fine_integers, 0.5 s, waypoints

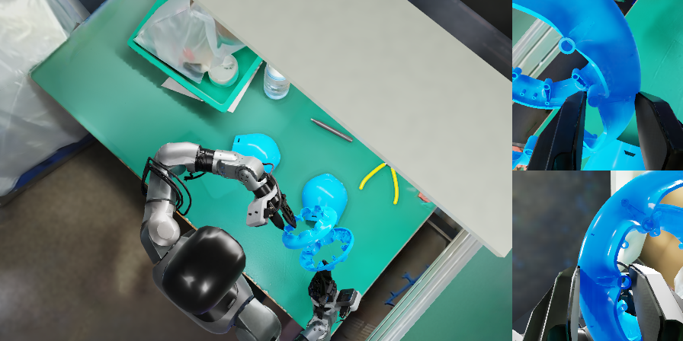R 173 -190 236, 48 56 68, 79 7 -61, 28. L 205 -72 196, -25 -88 -41, -57 48 -67, 28. Camera 153 -15 1171, 11 9 -99, 62 -79 0
17286,-19027,23588,-8836,536,-12168,2761,20543,-7206,19606,5226,-22038,12750,2752

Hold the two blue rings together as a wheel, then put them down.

17222,-19089,23470,-8888,599,-12172,0,20817,-7255,19842,5439,-21831,12925,0
